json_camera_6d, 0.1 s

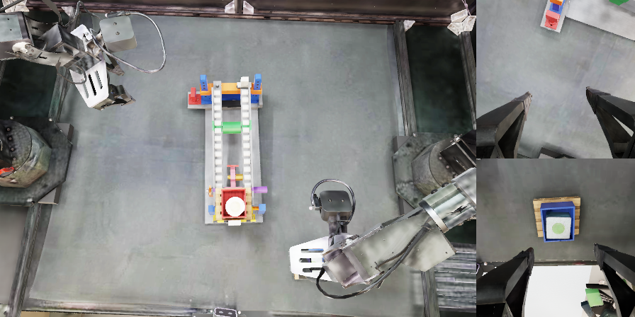R 158 196 653, -1 29 96, 100 -2 2, 64. L -221 -142 678, 37 12 92, 39 88 -28, 61. Camera 784, 1 -29 -96
{"right": {"position": [0.158, 0.196, 0.653], "rotation": [-0.023, -0.956, 0.291, 1.000, -0.019, 0.017], "gripper": 0.064}, "left": {"position": [-0.221, -0.142, 0.678], "rotation": [0.844, -0.461, -0.276, 0.390, 0.879, -0.275], "gripper": 0.061}}

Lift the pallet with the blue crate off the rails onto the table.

{"right": {"position": [0.157, 0.197, 0.651], "rotation": [-0.025, -0.955, 0.295, 1.000, -0.019, 0.023], "gripper": 0.064}, "left": {"position": [-0.221, -0.142, 0.678], "rotation": [0.844, -0.460, -0.277, 0.389, 0.879, -0.274], "gripper": 0.062}}
